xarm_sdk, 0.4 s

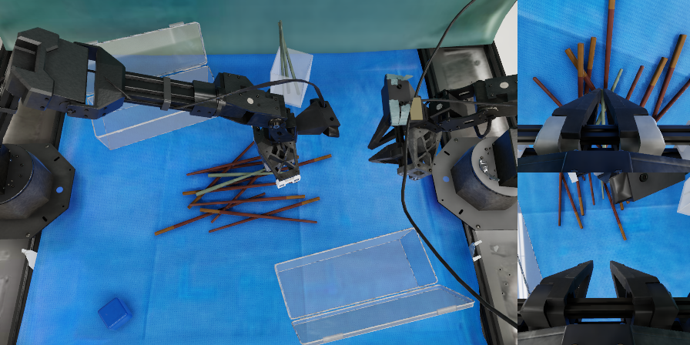R 27 -224 135, 4 55 -84, 100 -6 1, 18. L 52 -42 31, 2 -4 -100, -94 -33 -1, 2. Camera -316 4 798, 42 -2 -91, -2 -100 1
right.set_servo_cartesian([26.9, -223.5, 135.5, 179.4, -33.3, 86.9])
right.set_gripper_position(273)
left.set_servo_cartesian([52.2, -42.0, 31.3, -179.7, -2.4, -70.5])
left.set_gripper_position(37)

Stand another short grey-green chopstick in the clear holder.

right.set_servo_cartesian([27.0, -223.6, 135.6, 179.4, -33.3, 86.9])
right.set_gripper_position(274)
left.set_servo_cartesian([52.2, -41.9, 53.9, -179.7, -2.4, -70.5])
left.set_gripper_position(0)
